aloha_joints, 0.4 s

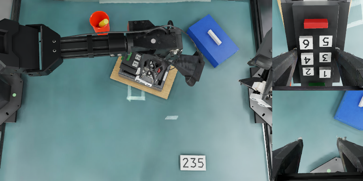R joints 22 -50 50 -25 75 52, 21 -281 196, 28 38 -88, 88 -48 7, 46. L joints 7 43 -39 5 100 28, 77 -29 90, 6 27 -96, -93 36 4, 48. Camera -149 -7 769, 21 1 -98, 0 -100 -1
[0.118, 0.757, -0.673, 0.094, 1.737, 0.494, 0.73, 0.381, -0.865, 0.876, -0.438, 1.311, 0.909, 0.69]

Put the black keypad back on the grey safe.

[0.117, 0.765, -0.681, 0.084, 1.720, 0.488, 0.05, 0.381, -0.865, 0.876, -0.438, 1.311, 0.909, 0.69]
